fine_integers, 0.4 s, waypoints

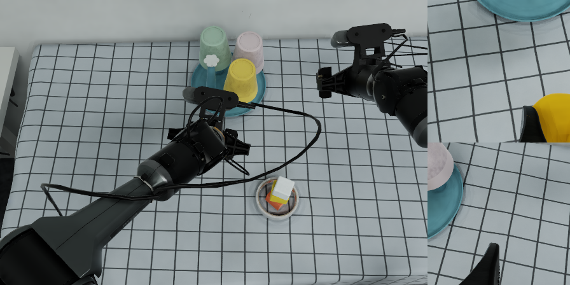R 457 -249 183, 64 6 -77, 9 -100 -1, 83. L 362 7 133, 46 -13 -88, -28 -96 -1, 42. Camera 34 29 845, 41 -3 -91, -7 -100 0
45655,-24903,18268,-29147,-1278,-10607,8252,36189,734,13336,29519,-4301,7566,4231

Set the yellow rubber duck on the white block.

45655,-24907,18277,-29151,-1294,-10618,8266,29376,-8973,15838,28667,-6220,7591,3752
